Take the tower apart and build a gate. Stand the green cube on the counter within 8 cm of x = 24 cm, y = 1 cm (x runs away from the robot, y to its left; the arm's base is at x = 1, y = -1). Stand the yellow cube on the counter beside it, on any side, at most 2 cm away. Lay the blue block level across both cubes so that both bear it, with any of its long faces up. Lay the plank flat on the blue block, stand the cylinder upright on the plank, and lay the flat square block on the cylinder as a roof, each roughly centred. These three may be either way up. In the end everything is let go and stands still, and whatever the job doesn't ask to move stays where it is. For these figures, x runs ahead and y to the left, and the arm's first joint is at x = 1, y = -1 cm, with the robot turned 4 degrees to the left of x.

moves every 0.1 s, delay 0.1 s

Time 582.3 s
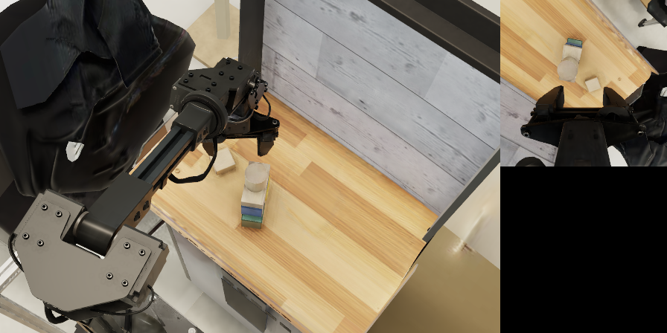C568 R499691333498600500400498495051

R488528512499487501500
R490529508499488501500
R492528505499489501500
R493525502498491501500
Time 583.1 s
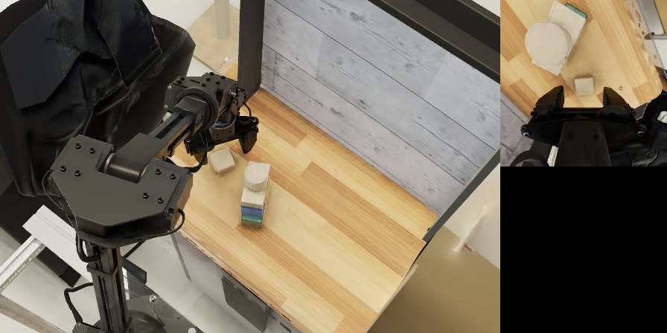C568 R494709340499600498405498469051

R498509501500497500500
R498508501500497500500
R498508501500497501500
R499507501500497501500
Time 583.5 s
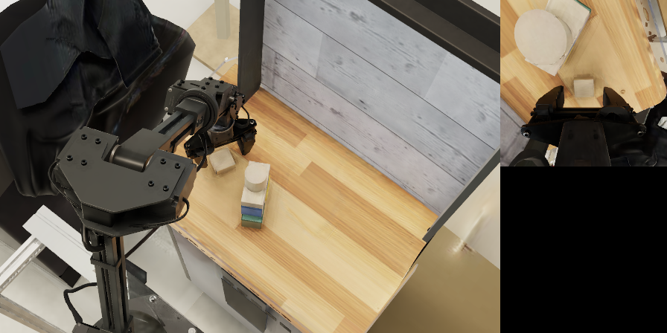C568 R493713341499600499406498465051

R499507501500497500500
R498505501
R498502500
hold
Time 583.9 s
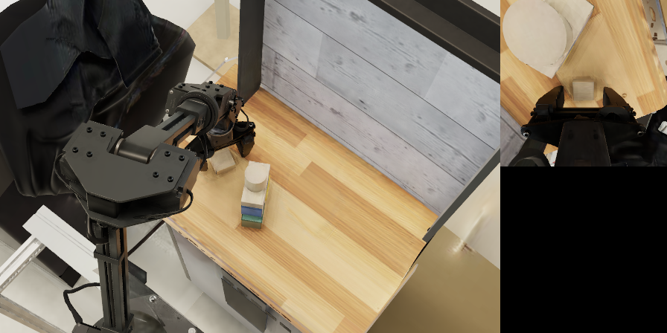C568 R493715341499600498407498462051

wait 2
R500505500
R501509501
R501512499
R501512499
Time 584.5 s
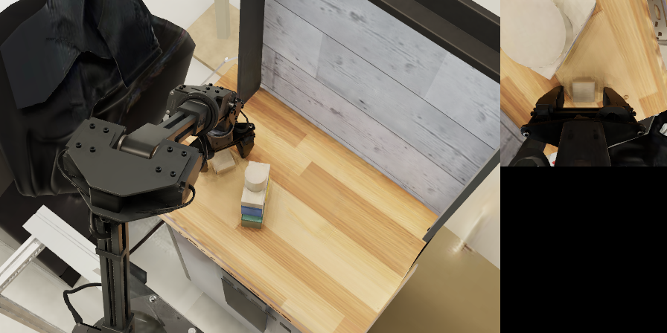C568 R493718341499600499408499462051

R500509498
R501506499
R501503499500501499460
R501501500500501499460
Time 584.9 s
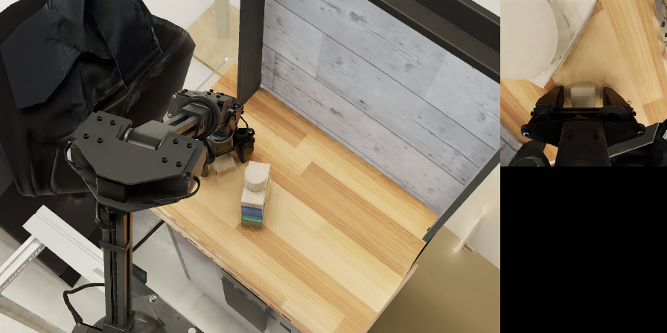C568 R493721341499600499408499461038

R500500500500500500463
R500500500500500500471
R500495500500500500471
R501489500500500500471
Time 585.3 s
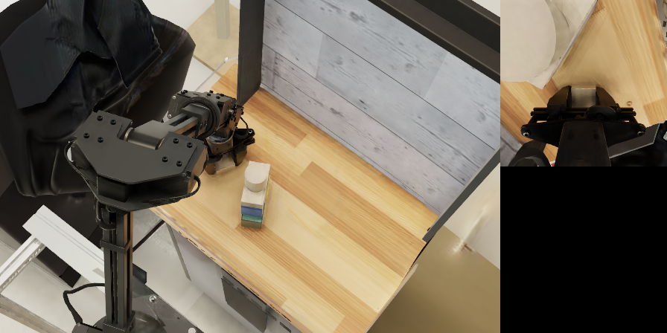C568 R493721341499600499408499461030

R502481503
R502476506502500499490
R502482507503501499490
R502490505
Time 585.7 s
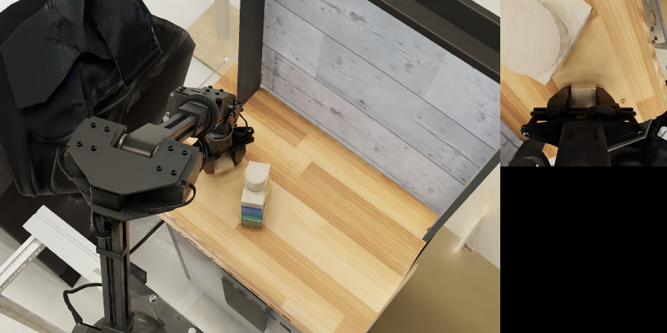C568 R493716340499600497408498461030

R501495503
R501496503
R501496503
R501496503
R501497502
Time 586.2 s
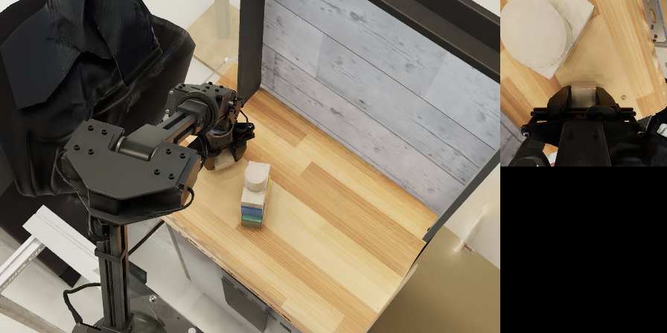C568 R493716341499600497408498461030

R501498501
R500499500
hold
hold
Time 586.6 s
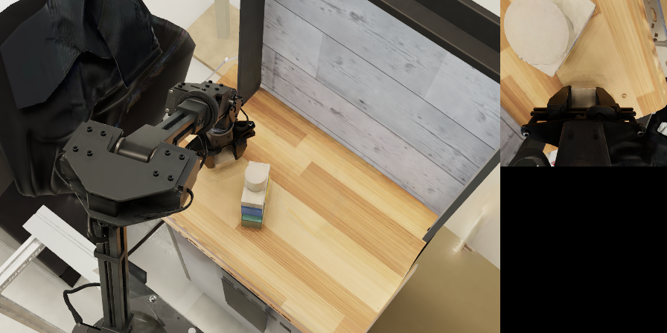C568 R493715341499600498408498461030

hold
R503486497
R504472495500501500490
R509457493502503499490
R512449490502503499490
R519451485502503499490
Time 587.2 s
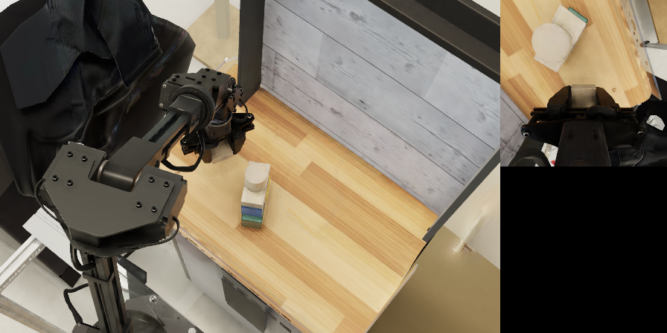C568 R493701338498600496407497463030

R522456481502503500490
R521474479501503500490
R519489480501503500490
R515503482
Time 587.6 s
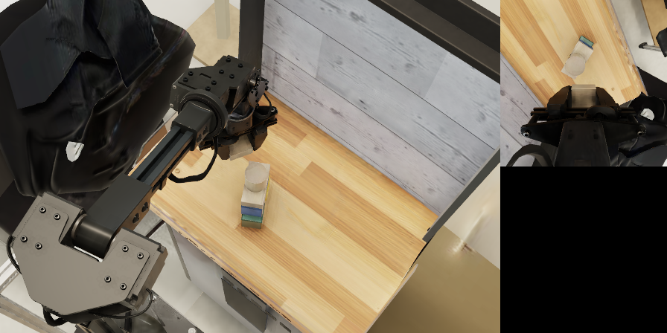C568 R500688332499600499407498464030

R511509485
R507510488
R504510493
R502511496
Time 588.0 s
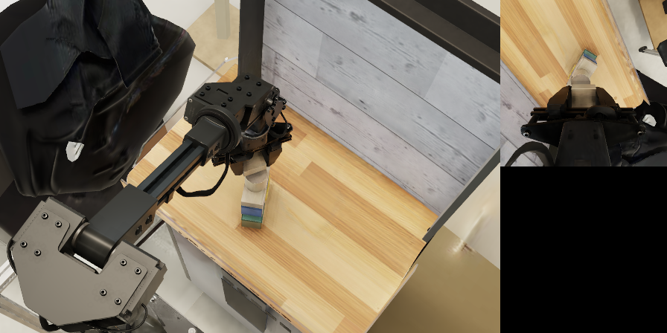C568 R504690327498600498406498465030

R502511497
R501512497
R501511496500501501490
R500512496
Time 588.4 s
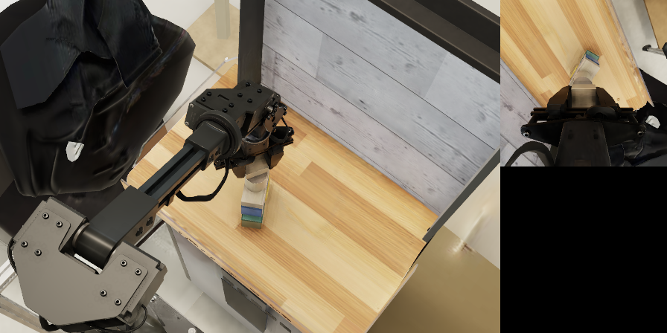C568 R504692327499600500406499465030

R501511496
R501508497
R500506497
R500505498
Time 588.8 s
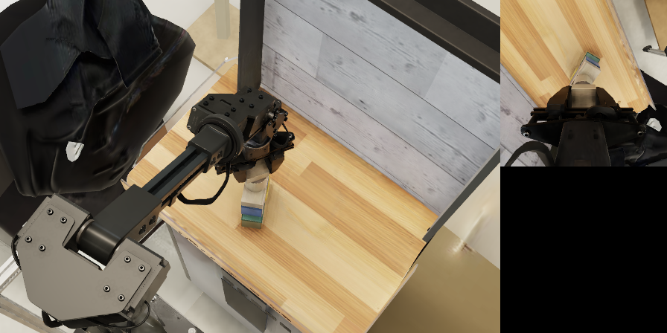C568 R505694327499600500406499465030

R500505498
R501505497
R501505498
R500504498
R500502499
hold
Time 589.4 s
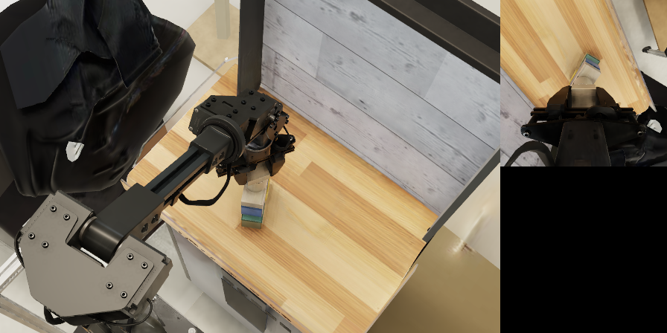C568 R505695326499600499406498466030

hold
R500500500500500501523
R500499500499501501523
R499488502500500499518
R498476505502499498500
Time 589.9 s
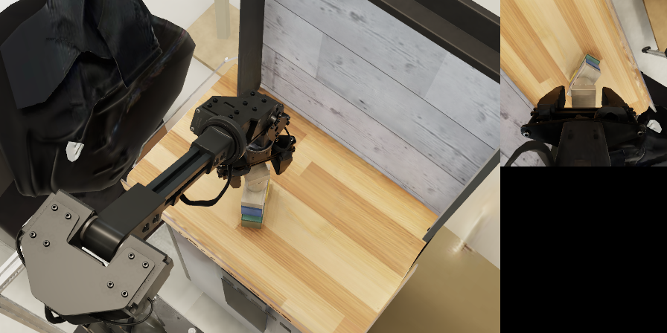C568 R505695326498600498406498465049

R497467502502499498500
R498463498502500498500
R498475499
R500488502
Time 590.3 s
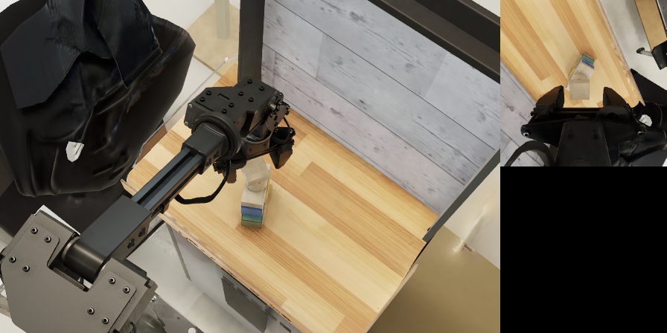C568 R504686325498600498406497465051

R500495502
R499495501
R499495501
R499495501
R500497501
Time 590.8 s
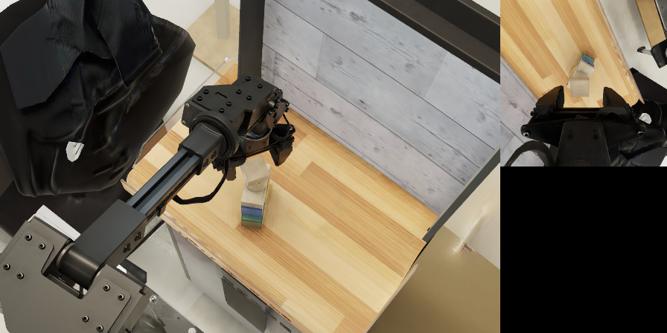C568 R504684325498600499406498466051

hold
hold
hold
hold
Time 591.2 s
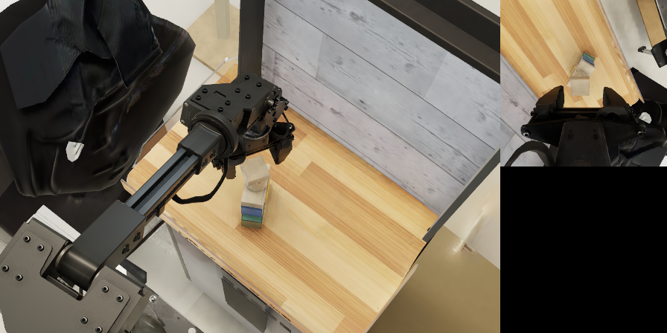C568 R504684325498600499406498465051

hold
hold
hold
hold
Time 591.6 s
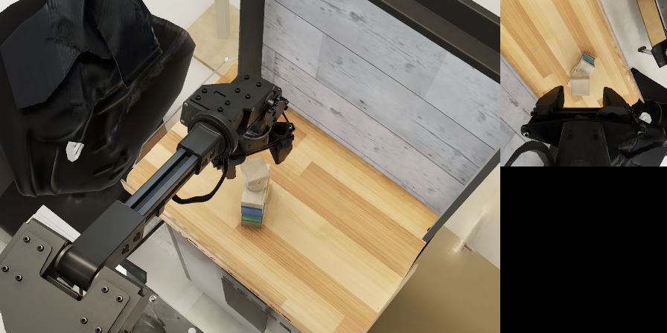C568 R504684325498600499406498465051

hold
hold
hold
hold
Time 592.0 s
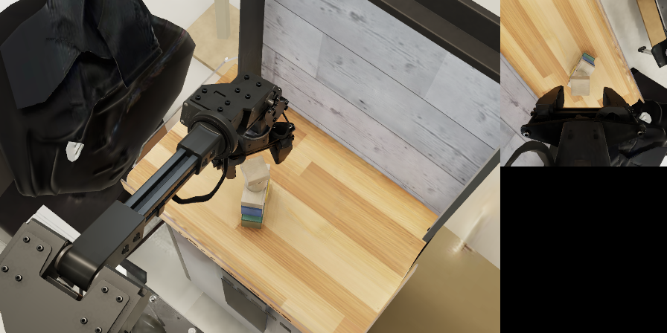C568 R504684325498600499406498465051

done
